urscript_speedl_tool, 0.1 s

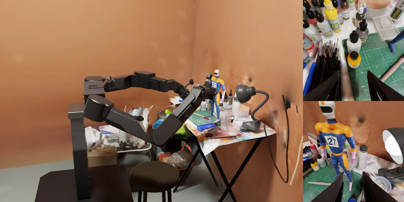R 358 553 1660, 65 23 73, 75 -1 -66, 30. L 272 693 1929, 76 64 7, 10 0 -100, 47. Base. Camera 771, 0 34 94, 100 0 0

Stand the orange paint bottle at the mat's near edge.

speedl(in_tool([0.000, 0.000, 0.000, 0.00, 0.00, 0.00]), a=5) # right
rq_move(174) # right
speedl(in_tool([0.006, 0.031, 0.015, -0.08, 0.10, 0.09]), a=5) # left
rq_move(134) # left
set_base([0.000, 0.000, 0.00])
